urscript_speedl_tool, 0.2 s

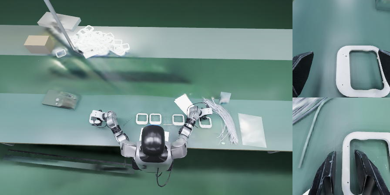R 465 1172 435, 72 69 -3, -3 -2 -100, 23. L -403 1123 402, -87 49 1, 2 1 100, 81. Camera 1188, -1 89 46, 100 1 0

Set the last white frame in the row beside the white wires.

speedl(in_tool([0.042, 0.001, -0.044, 0.00, 0.02, -0.01]), a=5) # right
rq_move(183) # right
speedl(in_tool([0.000, 0.000, 0.000, 0.00, 0.00, 0.00]), a=5) # left
rq_move(0) # left
